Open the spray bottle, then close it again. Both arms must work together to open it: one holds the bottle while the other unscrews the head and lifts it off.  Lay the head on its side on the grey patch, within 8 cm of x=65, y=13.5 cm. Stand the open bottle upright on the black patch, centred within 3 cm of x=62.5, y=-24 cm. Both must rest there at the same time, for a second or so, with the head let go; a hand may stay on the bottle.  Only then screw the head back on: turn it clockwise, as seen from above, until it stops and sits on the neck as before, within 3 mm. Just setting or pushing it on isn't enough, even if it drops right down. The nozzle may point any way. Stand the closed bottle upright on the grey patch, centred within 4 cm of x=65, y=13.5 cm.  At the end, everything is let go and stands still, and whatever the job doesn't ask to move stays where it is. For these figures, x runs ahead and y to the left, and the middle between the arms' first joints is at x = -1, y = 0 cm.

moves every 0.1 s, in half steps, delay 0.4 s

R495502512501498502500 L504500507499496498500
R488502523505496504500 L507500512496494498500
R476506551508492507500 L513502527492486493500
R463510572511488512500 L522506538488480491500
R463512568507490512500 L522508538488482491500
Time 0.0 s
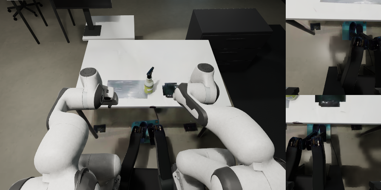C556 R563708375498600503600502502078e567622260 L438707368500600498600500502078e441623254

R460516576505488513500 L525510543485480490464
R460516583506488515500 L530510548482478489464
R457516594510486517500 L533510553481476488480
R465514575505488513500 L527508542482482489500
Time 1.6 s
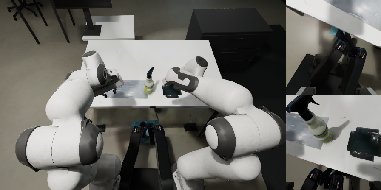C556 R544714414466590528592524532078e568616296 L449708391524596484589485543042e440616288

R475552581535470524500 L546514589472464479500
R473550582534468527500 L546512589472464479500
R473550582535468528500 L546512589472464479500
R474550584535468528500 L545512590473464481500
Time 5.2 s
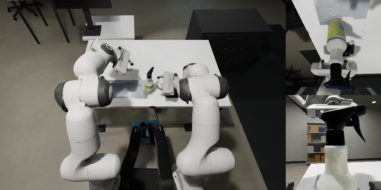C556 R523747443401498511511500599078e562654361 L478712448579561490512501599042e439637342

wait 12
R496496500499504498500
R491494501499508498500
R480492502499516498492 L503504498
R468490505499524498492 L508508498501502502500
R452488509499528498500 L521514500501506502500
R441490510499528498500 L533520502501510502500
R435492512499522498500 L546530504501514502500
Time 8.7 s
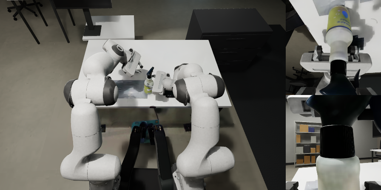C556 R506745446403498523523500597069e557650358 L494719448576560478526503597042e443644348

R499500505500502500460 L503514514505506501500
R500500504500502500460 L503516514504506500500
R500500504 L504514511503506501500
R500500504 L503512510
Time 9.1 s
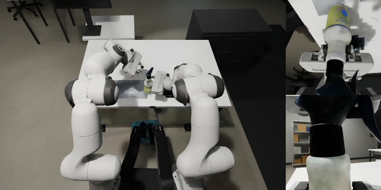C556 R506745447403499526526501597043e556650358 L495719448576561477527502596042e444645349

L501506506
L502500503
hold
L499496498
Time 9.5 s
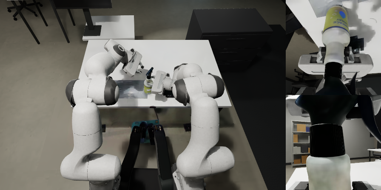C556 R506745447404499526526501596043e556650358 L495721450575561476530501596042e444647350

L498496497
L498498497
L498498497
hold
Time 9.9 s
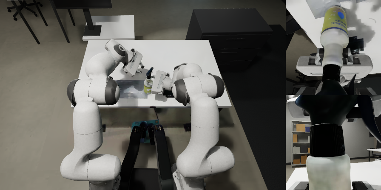C556 R506745447404499527527501596043e556650358 L495721450575561476530500595042e444648351

hold
hold
hold
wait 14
L503508501
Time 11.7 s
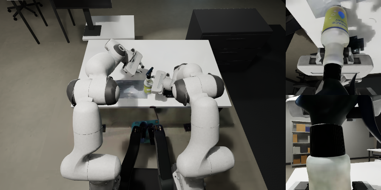C556 R506745447404499527527501596043e556650358 L495721450575561476530501595042e444647351

L506516499
L511532496500504500500
L518546495502506499500
L528556493502508499500
L536560495503508498500
L537552500506508499500
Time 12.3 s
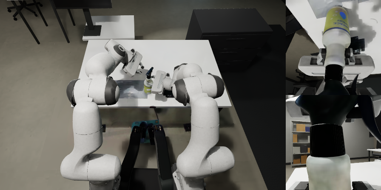C556 R506745447404499527527500596043e556650358 L495722449575561475530502595042e444647351

L539542503508506498500
L537530504509504499500
L535524505509502499500
L530520508508502498500
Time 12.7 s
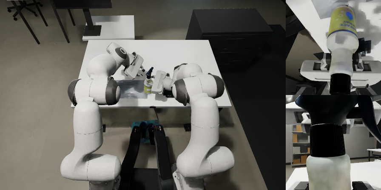C556 R506745447404499527527501596043e556650358 L498728446574561471533504594042e445648352

L527518507508502498500
L527514507508500498500
L527514507508500498500
L526514506506500499500
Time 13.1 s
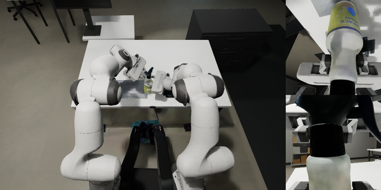C556 R506745447404499527527501596043e556651358 L502730444573561470534504594042e447649352

L527512503506500499500
L529512502
L526512501
L522510501
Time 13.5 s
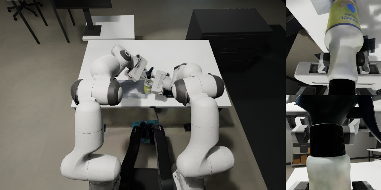C556 R506745447404499527527500596043e556651358 L503730445573561471534503594042e447649352

L520510502
L517510502
L517510502
L517510502
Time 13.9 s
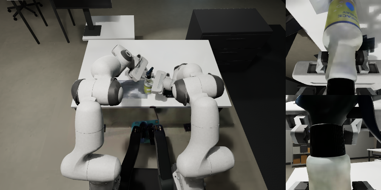C556 R506745447404499527527500596043e556651358 L504730445573562471534503594042e448649352

L511508503
L505506504
L498502508
L496500509
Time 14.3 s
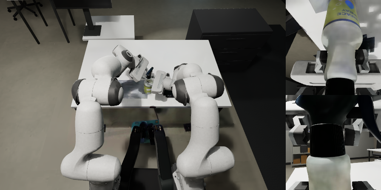C556 R506745447404499527527500596043e556651358 L506731444573562472534502594042e448649352

L495500507
L495500507
L496500505
L496500505
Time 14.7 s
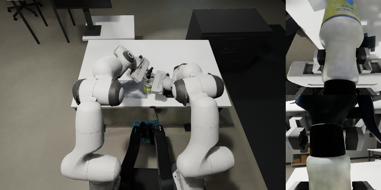C556 R506745447404499526526500596043e556651358 L507732444573562472535501594042e449649352

L500498504
hold
hold
hold
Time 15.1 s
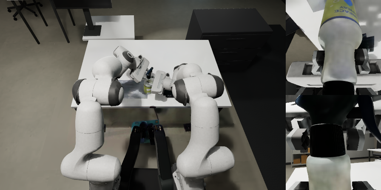C556 R506745447404499526526500596043e556651358 L506732445574562473534501594042e448649352

hold
hold
hold
hold
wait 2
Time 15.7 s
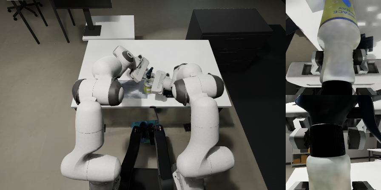C556 R506745447404499526526500596043e556651358 L506732445574562473534500594042e448650352

hold
hold
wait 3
L499500498
L503500498
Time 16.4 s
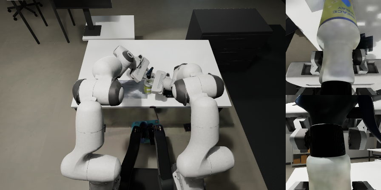C556 R506745447404499527527501596043e556651358 L507732445574562472535500594042e449650352

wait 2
L502500499500500500460
L500500500500500500460
L499500498498500501467
L499500498498500501467
L499500498498500501467
R500500500500502500490 L500500500500492500490
R500500500500506500490 L500500500500486500490
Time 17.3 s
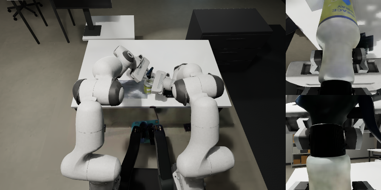C556 R506745447404499526526501596043e556651358 L507732445574561473534501594033e449650352

R500500500500510500490 L500500500500470500490
R499502498501514497490 L499500498500458500490
R499500494501516497490 L497500495501450502490
R496500489502516496490 L494498490502446503490
R496500484502516496490 L493498483503444505490
R495500482503518494490 L494498481503442505490
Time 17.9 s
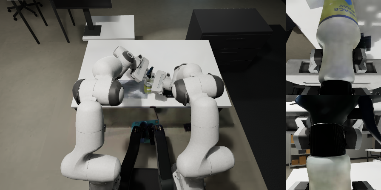C556 R507745449405498530530502595043e556651358 L508732447577560478526501597033e449648351

R494500481503518494490 L493498479501444506490
R493500476502518492490 L491498475501444506490
R493500476502516492490 L489496476500444507490
R492500474500516493490 L488496475500446507490
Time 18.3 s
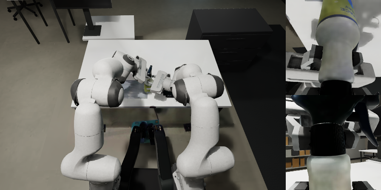C556 R507745450407496537537502593043e556650358 L509732448580559499500501600033e450643347

R492500474500516493490 L488496475500446507490
R492500474499516491490 L488496475500446507490
R491500475499516491490 L486496476500446507490
R491500475499516491490 L486494476500448507490
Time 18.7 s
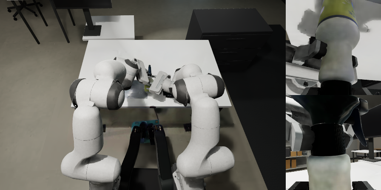C556 R508745451411496546546502589043e556648356 L509732448577560523470502595033e452638342

R490500474499514491490 L486494476501456506490
R490500474499510491490 L485496474502466508490
R490500474499506491490 L485486474502480508490
R489500476499504491490 L484474477502490508490
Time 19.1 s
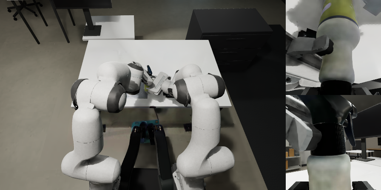C556 R508745451415496553553503585043e555647355 L509732448569560541447503585033e454637339

R489500476499502491490 L485446478502496508490
R487500477501500490490 L484424477501496509490
R489500476500500493490 L484406477501496509490
R488500479 L487394477501496509490
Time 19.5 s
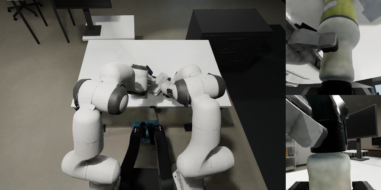C556 R508745450418496557557503582043e555646354 L510730448563559550436503577033e455635337

R498500489 L482396473501496509490
R507500500 L480400470501496509490
R511502507 L478404469499496510490
R510502510 L479406471499498510490
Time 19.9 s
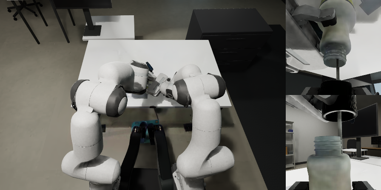C556 R506745447417498556556501583043e554644353 L510718449563559550436503577033e454632333

R510502510 L477434472498498508490
R508504509 L477438472500498507490
R505504509 L478442473499498505490
R502504508 L481442474499500505490
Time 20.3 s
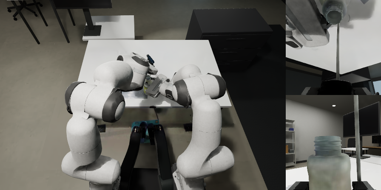C556 R506745446418499557557501582043e554643352 L510702449562559551436502577033e453627326

R499506505 L481446474499500505490
R496506505 L481462474500500507490
R496506505 L482470476500498507490
R496506505 L483478478499498505490
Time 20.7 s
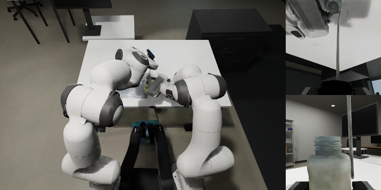C556 R507745447418499557557500582043e554643352 L510692448562560551435502576033e452625321

R498506504 L483480478
R497506502 L483480478
R497506499 L482480480500500507490
R499506498 L482480480500500507490
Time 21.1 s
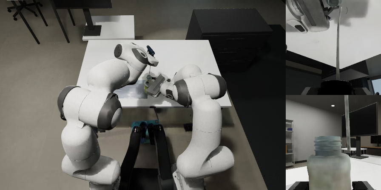C556 R507745447418499557557500582043e554644352 L510686448562560551435502576033e451623319

R499506498 L483480482
R499506498 L485482481
R499506498 L486486483
R499506498 L486492483
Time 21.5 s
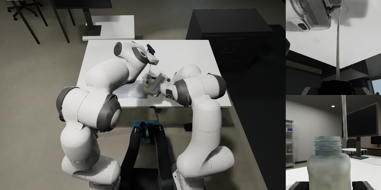C556 R507745448418499557557500582043e554644353 L510683447562560551435502576033e451623317

R499506498 L486496483
R501506497 L485498486
R500506496 L485498486
R500506496 L485498486
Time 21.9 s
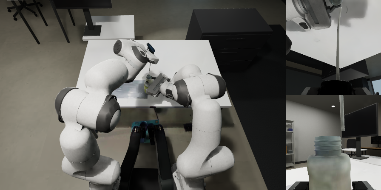C556 R507745448418498557557500582043e554644353 L510681447561561550435502576033e451622316

R500506496 L487500485
R500506496 L489500485
R500506496 L493502488
R500506496 L496502493
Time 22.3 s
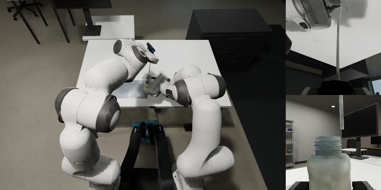C556 R507745448418498557557500582043e554644353 L509681447561561551435501576033e451622315

R500506496
R500506496
R500506496
R500506496 L502500503
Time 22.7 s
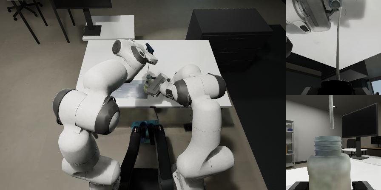C556 R507745448418498557557500582043e554644353 L508681445560562550435501576033e450621314

R500506496 L502500503
R500506496 L502500503
R500506496 L500500504
R500506496 L500500504
R500506496 L500500504
R500506496 L500500504
R500506496 L500500504
R500506496 L500500504
R500506496 L500500504
R500506496 L502500503
R500506496 L502500503
R500506496 L496500505499500503490
R500506496 L491500505497500506490
R500506496 L479500507491500517490
R500506496 L470502508486502524490
R502500496 L459504509479504533490
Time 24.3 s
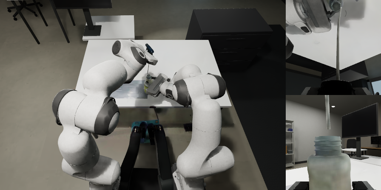C556 R507745448418498557557500582043e554644353 L508681445560562550435500576033e450621314

R508494498 L452506509475506537490
R527482498 L450522510472504539490
R544470500499498498490 L453540511473504541490
R573468502 L461564513474504538490
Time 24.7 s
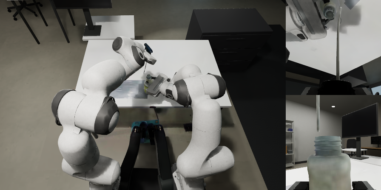C556 R507745448418498557557500582043e554644353 L503681446551572547436496577033e449621314

R591466501500494500490 L470580512475504537490
R587464499500492500490 L479578512478504531490
R588464496499492503490 L482580513479504528490
R585466495499492503490 L481578511479504528490
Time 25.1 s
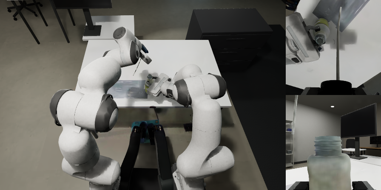C556 R513745450419499558558500581043e556644353 L494687446532588535440491579033e449622317

R583466496499492503490 L478578510480504530490
R586468497500490500490 L476580511480502530490
R590470499500490500490 L476582511478502531490
R586472501500490500490 L476580511478502531490
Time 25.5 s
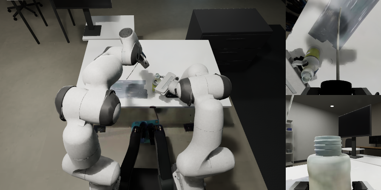C556 R527744451418499557557500582043e561644353 L491700447518595526443488581033e451625323

R579476501499492503490 L475584512479502533490
R571482503499492503490 L475588512479502533490
R558486501499492503490 L476580511480502530490
R547490501498492501490 L476582511479502533490
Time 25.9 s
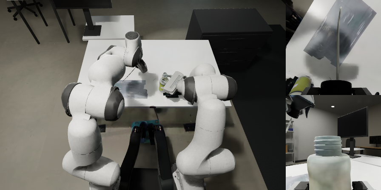C556 R541742451417499556556500583043e566644354 L487712448502598517446487583033e454630330

R537492500498492501490 L475584512479502533490
R528492500500492500490 L475578512481502532490
R521494500501492502490 L476582514479502533490
R517496497499492503490 L473584513479502535490
